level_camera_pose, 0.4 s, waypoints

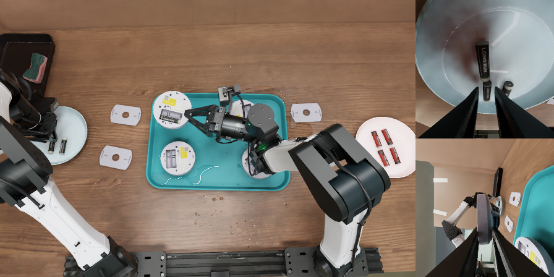R -53 660 290, -97 2 25, 5 99 11, 23. L -467 781 272, 1 98 -17, 100 -1 0, 26. Camera 809, -1 94 33, 100 1 0
R487665323403502525505599511023 L383695318501598483600499500026

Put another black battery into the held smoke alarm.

R487665323403502525505599511000 L384698318501598482600499499027
